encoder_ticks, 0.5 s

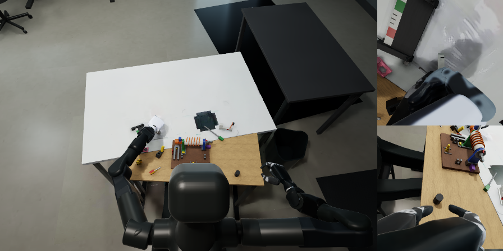R joints 6 -105 40 -36 27 -8 -38, 298 -348 197, 24 70 -67, 96 -6 28, 24, tips -22 106 164, -24 151 180, -27 98 112, -47 103 114, -64 103 107. L joints -62 35 -54 35 53 -8 -21, 630 218 54, 0 1 -100, 81 -59 -1, 21, tips 47 111 158, 49 158 162, 42 111 103, 62 113 95, 77 117 89. Camera -90 27 1272, 52 -1 -85, -1 -100 0
2120,849,2503,1633,2360,1958,1619,24,-22,106,164,-24,151,180,-27,98,112,-47,103,114,-64,103,107,1341,2452,1432,2448,2649,1960,1811,21,47,111,158,49,158,162,42,111,103,62,113,95,77,117,89

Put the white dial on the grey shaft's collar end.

2120,849,2503,1633,2360,1958,1619,29,-22,107,163,-24,150,180,-27,98,112,-47,103,114,-64,103,107,1344,2436,1424,2483,2654,1954,1839,28,47,112,157,49,157,162,42,111,103,62,113,95,77,117,89
